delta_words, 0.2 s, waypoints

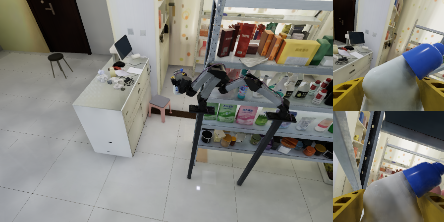R 455 850 1447, 8 -29 96, 94 -30 -17, 69. L 95 803 1256, -12 -4 99, 95 -30 10, 71. Camera 1031, 0 69 72, 100 0 0

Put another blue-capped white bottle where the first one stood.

R left 6 down 19 tipnear 2 tipright 3 close 21 L right 0 tipright 1 close 26
